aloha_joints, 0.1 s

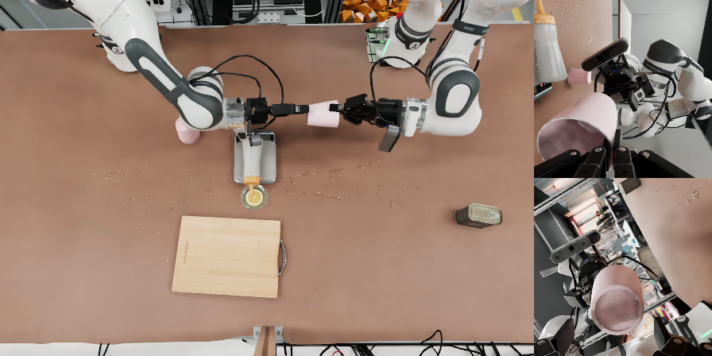R joints 16 33 33 -114 119 126 -40, 379 124 259, -5 100 -2, -48 -4 -87, 82. L joints 24 8 -34 -140 -81 98 54, 391 194 284, -19 -98 -11, 1 -11 99, 5. Camera 853 25 1063, -32 -2 -95, 0 100 -2
[0.425, 0.146, -0.598, -2.444, -1.422, 1.715, 0.938, 0.06, 0.274, 0.572, 0.578, -1.995, 2.080, 2.192, -0.693, 0.97]

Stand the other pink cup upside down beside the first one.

[0.423, 0.141, -0.598, -2.446, -1.420, 1.717, 0.935, 0.00, 0.311, 0.653, 0.574, -1.909, 2.113, 2.217, -0.711, 0.96]
